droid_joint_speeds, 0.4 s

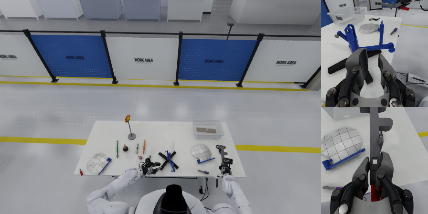R joints -108 -43 96 -106 -39 18 11, 440 -464 133, 89 -15 -43, -17 -98 -2, 21. L joints 55 -50 -26 -73 65 -28 38, 410 54 123, 35 -94 0, -94 -35 0, 20. Camera -101 44 1323, 70 2 -71, 3 -100 0

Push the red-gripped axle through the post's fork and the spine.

[-0.23, -0.28, 0.25, -0.47, 0.70, -0.39, 0.14, 1.00, 0.00, 0.00, 0.00, 0.00, 0.00, 0.00, 0.00, 0.83]
